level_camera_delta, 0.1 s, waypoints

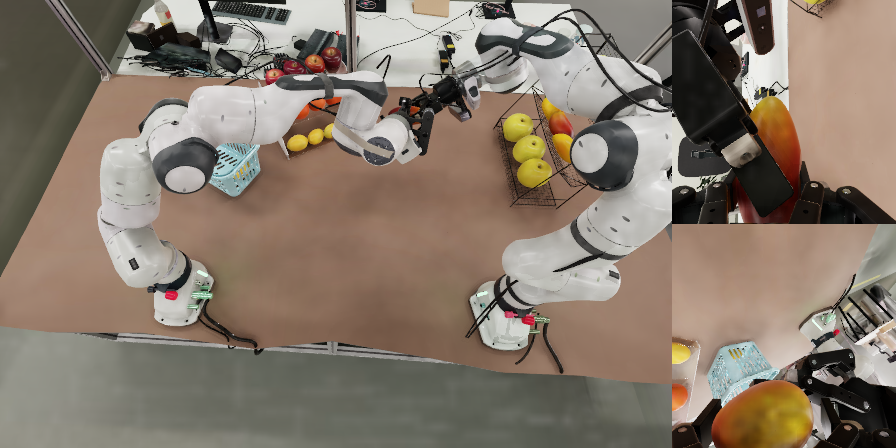R 215 758 735, -84 45 -31, 5 -51 -86, 82. L 223 756 744, 36 49 80, -4 86 -51, 49. Camera 1112, 1 90 44, 100 -1 0

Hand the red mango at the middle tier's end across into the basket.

R526486513501501500501 L496504495499500501460
